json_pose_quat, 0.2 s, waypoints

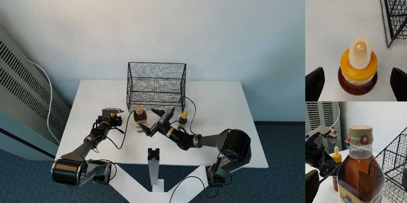R 232 61 210, 57 82 -7, 82 -57 0, 100. L 286 271 103, 73 -3 -68, -5 -100 -1, 79. Camera -166 18 1010, 53 2 -85, 2 -100 -1
{"right": {"position": [0.232, 0.061, 0.210], "rotation": [0.315, -0.647, -0.337, -0.607], "gripper": 0.100}, "left": {"position": [0.286, 0.271, 0.103], "rotation": [0.007, 0.917, -0.023, 0.397], "gripper": 0.079}}

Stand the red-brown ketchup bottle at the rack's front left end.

{"right": {"position": [0.233, 0.062, 0.213], "rotation": [0.316, -0.643, -0.336, -0.611]}, "left": {"position": [0.294, 0.271, 0.091], "rotation": [0.009, 0.912, -0.031, 0.408], "gripper": 0.078}}
